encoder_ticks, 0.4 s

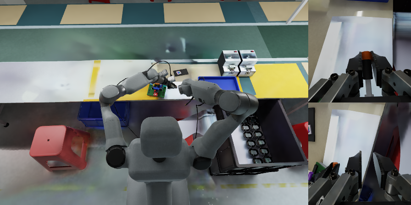R joints -87 -70 46 114 -121 26 28, 508 -241 172, 41 -15 -90, -90 -24 -37, 20. L joints 146 77 -100 -65 -79 24 34, 605 -169 96, 12 -66 -74, -98 -18 0, 12. Camera -160 26 1257, 47 -1 -88, -2 -100 0
1060,1251,2575,3348,667,2348,2372,20,3710,2920,909,1309,1153,2326,2431,12

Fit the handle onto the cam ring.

1060,1251,2575,3348,667,2348,2372,20,3719,2846,872,1350,1141,2222,2495,0
